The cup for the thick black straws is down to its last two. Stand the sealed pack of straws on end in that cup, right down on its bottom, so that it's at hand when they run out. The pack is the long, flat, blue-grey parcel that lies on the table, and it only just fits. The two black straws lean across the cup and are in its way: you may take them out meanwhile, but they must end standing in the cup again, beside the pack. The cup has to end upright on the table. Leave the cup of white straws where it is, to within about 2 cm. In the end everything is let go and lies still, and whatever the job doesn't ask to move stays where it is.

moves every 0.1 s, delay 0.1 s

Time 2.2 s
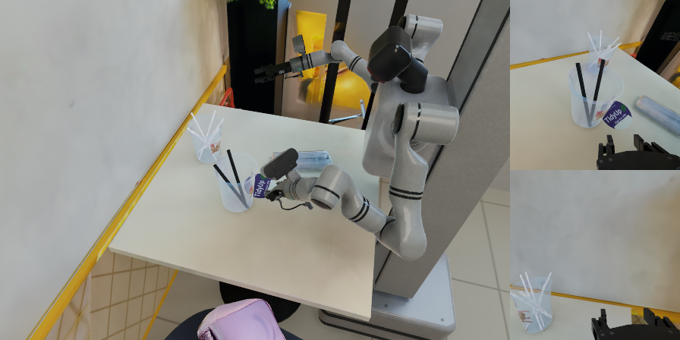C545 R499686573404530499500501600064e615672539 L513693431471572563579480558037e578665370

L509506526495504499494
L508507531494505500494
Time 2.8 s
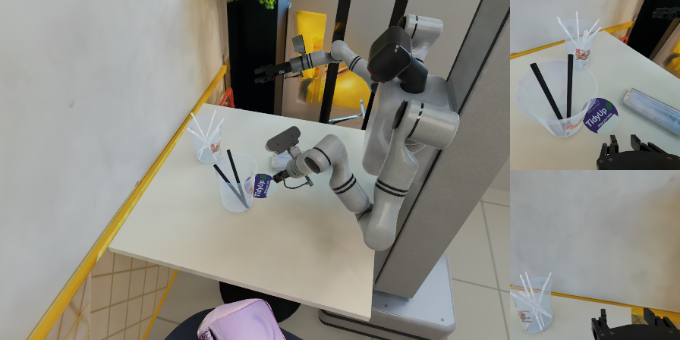C545 R499686573404530499500501600064e615672539 L519698449478580556584485553027e568668379

L504503522497503501500
L504503522497503501493
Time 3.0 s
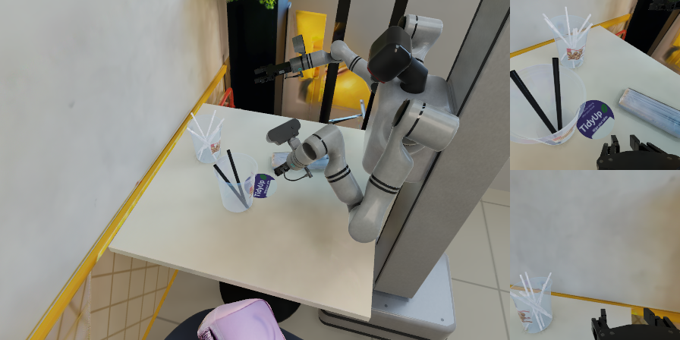C545 R499686573404530499500501600064e615672539 L520700456480582554585488551025e564668384

L505507528495503500493e479496517
L508506536495505500500e474493522
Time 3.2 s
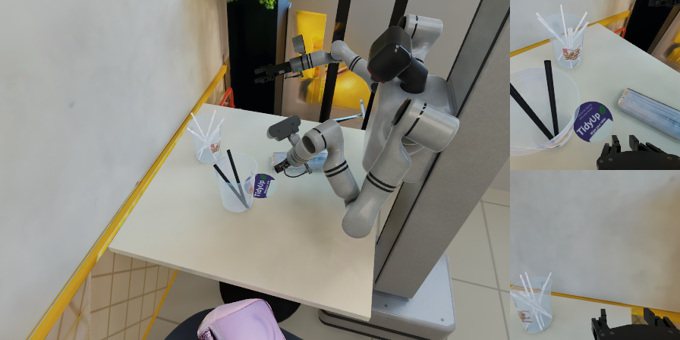C545 R499686573404530499500501600064e615672539 L521701460481584552586489550021e561668387

L502502520497503502500
L503502522497503501494
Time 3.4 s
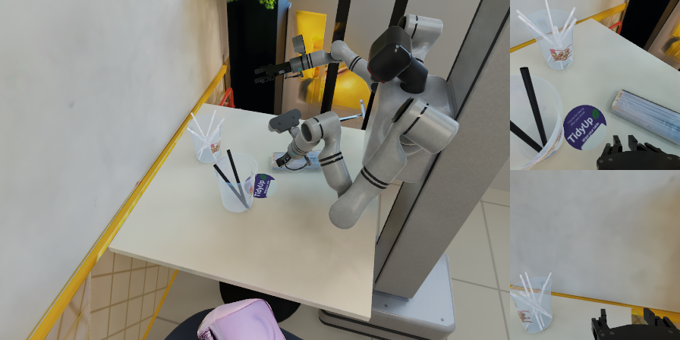C545 R499686573404530499500501600064e615672539 L523702466482585549587491548019e556667391

L504506529495504500494
L508506537494506501500e475488529
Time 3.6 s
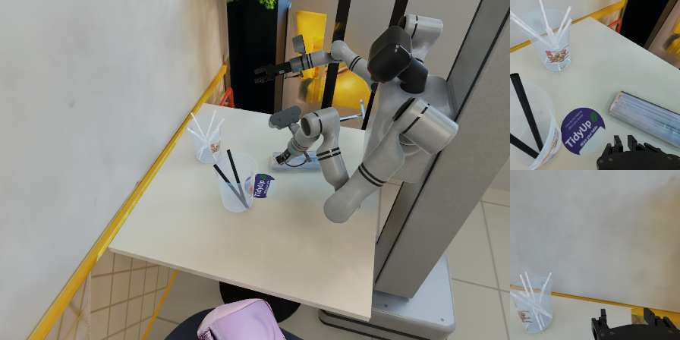C545 R499686573404530499500501600064e615672539 L523703471483587547588492547016e554666395

L505503522497503501500e481488513
L502501522497504502495
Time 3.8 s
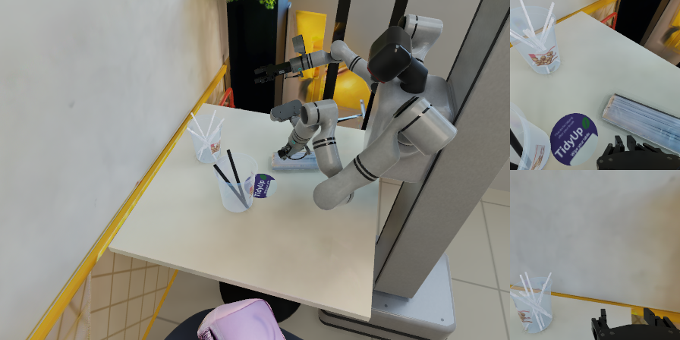C545 R499686573404530499500501600064e615672539 L525705477484588544590494544014e549664401

L502506527494503501495
L508505534495505500500
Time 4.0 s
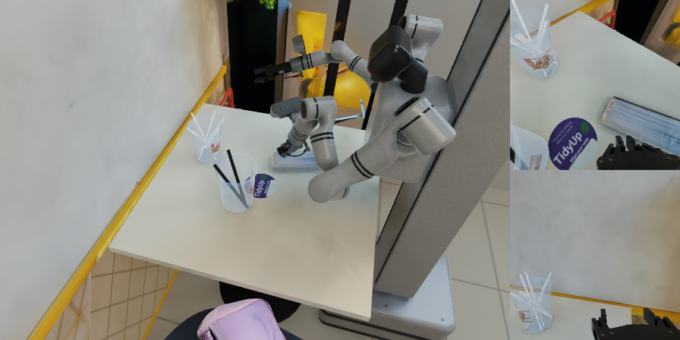C545 R499686573404530499500501600064e615672539 L525706481484590541590496543010e547662405

L506503523497503500500e485485517
L504502519498502500500e484483511
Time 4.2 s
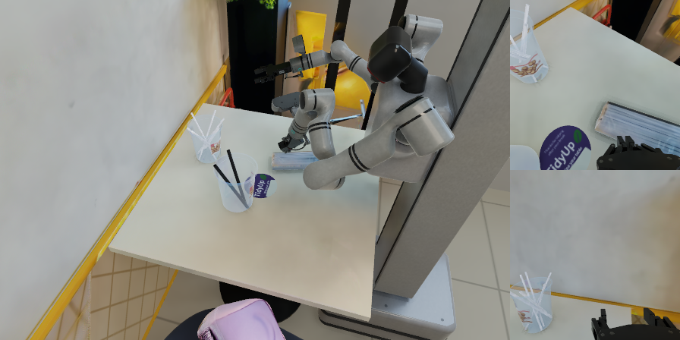C545 R499686573404530499500501600064e615672539 L527707487486591539591497540008e544660411

L500502516497503501500
L502501516498503501500
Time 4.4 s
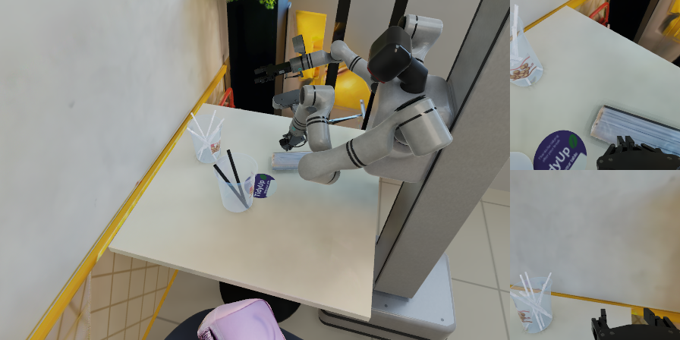C545 R499686573404530499500501600064e615672539 L527708491486592537592498539008e542657414

L504502514498502500500
L503502512e490486509
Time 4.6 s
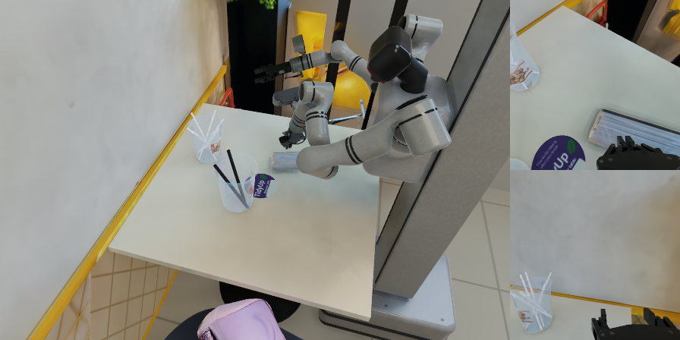C545 R499686573404530499500501600064e615672539 L527709493487592536593499538008e541655417

L502501510499501501500e488484505
L499500507
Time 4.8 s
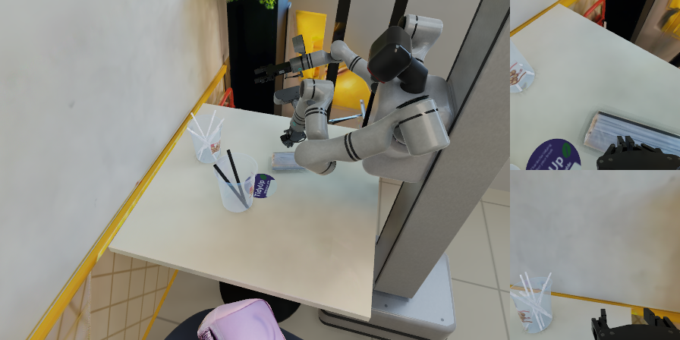C545 R499686573404530499500501600064e615672539 L529709496487593535593499537008e539653419

L499500507499501500500
L501501507499501500500
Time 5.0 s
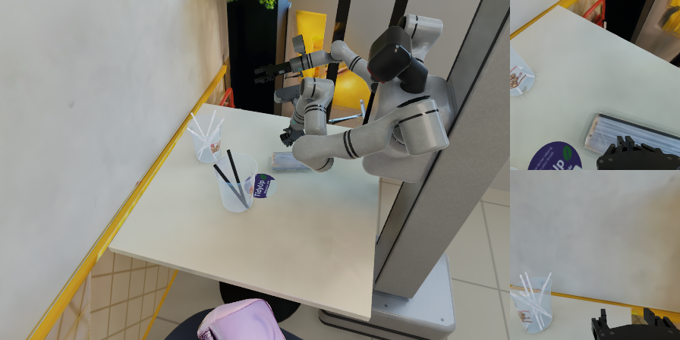C545 R499686573404530499500501600064e615672539 L528709497487593534593500537008e538651420

L503500509499502500500e493488507
L502500506e493489503
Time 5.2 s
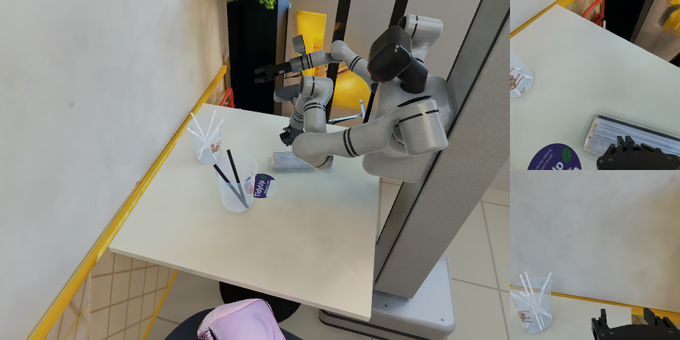C545 R499686573404530499500501600064e615672539 L529710499487593533593500536008e537649421

L497498502
L498500499
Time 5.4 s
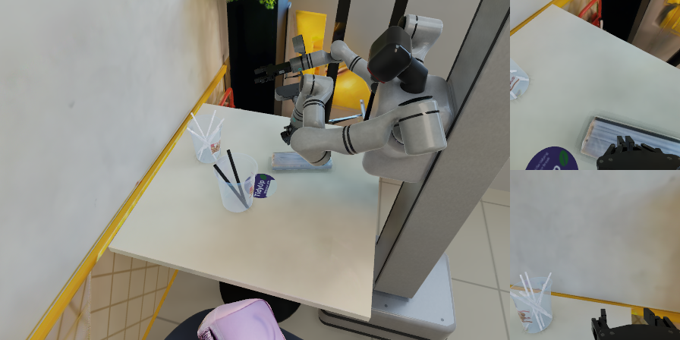C545 R499686573404530499500501600064e615672539 L529710500488594533594500535008e536648422

hold
hold
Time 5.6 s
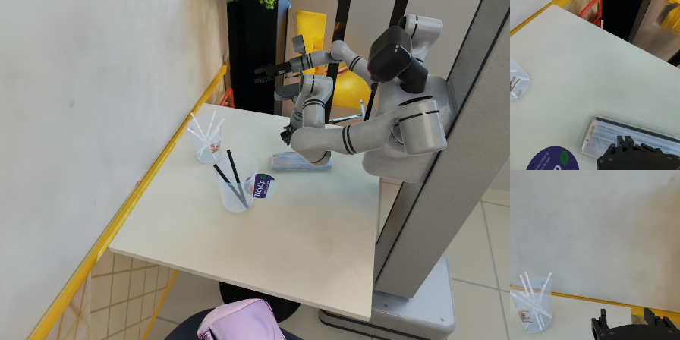C545 R499686573404530499500501600064e615672539 L529710499488594533594500535008e536647422

L494507512
L489514524
L492514526
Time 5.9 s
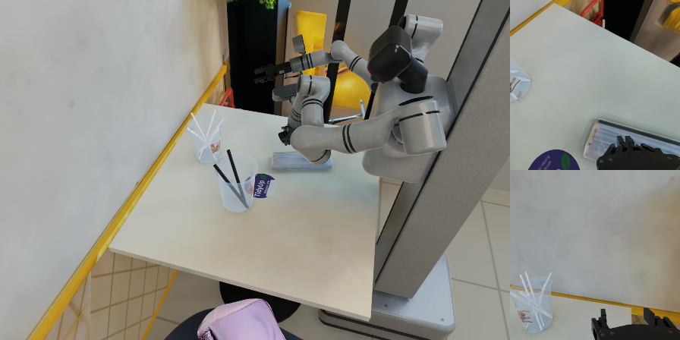C545 R499686573404530499500501600064e615672539 L527712502487594532594500535008e537647424

L493514527
L491517528e503486524
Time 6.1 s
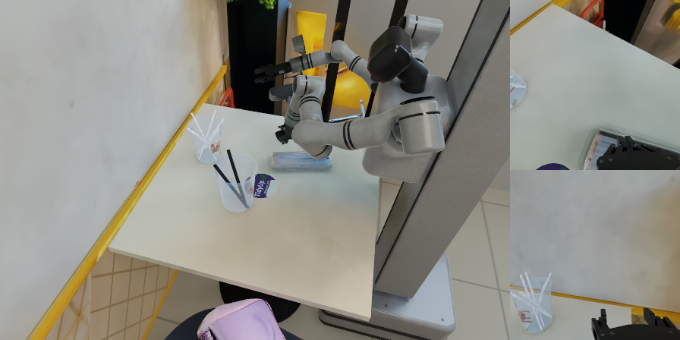C545 R499686573404530499500501600064e615672539 L524715507487594533594500535008e538646429

L495514524e502485520
L496518517
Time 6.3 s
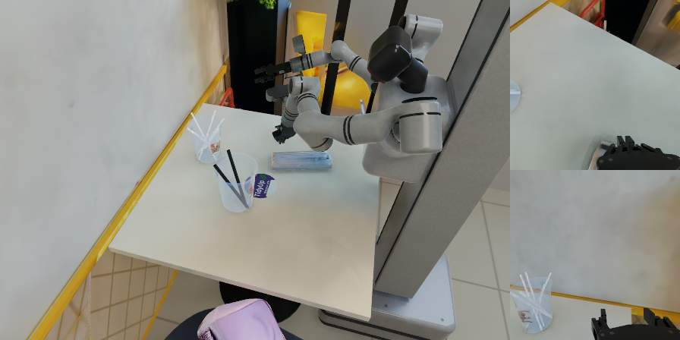C545 R499686573404530499500501600064e615672539 L522719512487594533593500536008e539644433

L498528513
L502529503
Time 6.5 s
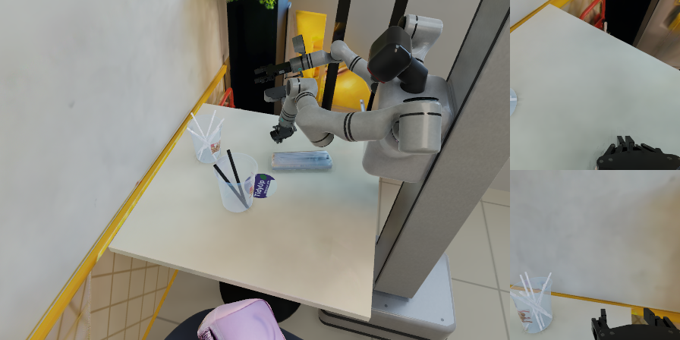C545 R499686573404530499500501600064e615672539 L520723515487593533594501535008e540643436

L505524497
L502515484e493504484
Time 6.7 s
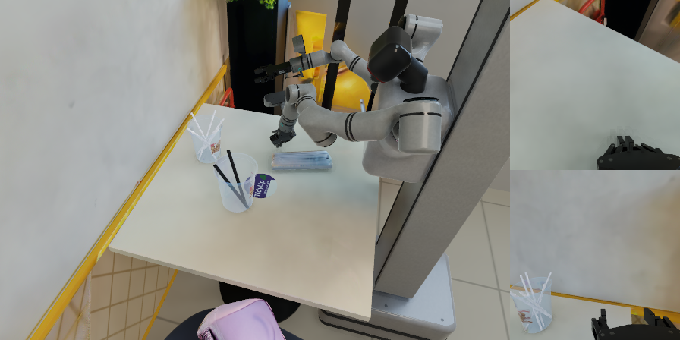C545 R499686573404530499500501600064e615672539 L521729516487593533594500535008e542644437

L501506476e485501475
L495500469499502499500
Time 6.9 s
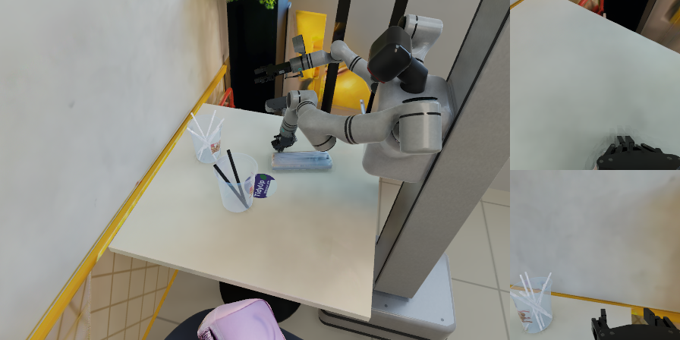C545 R499686573404530499500501600064e615672539 L522731513488593533594500534008e540645433

L493501463498504499500
L495502472498502499500
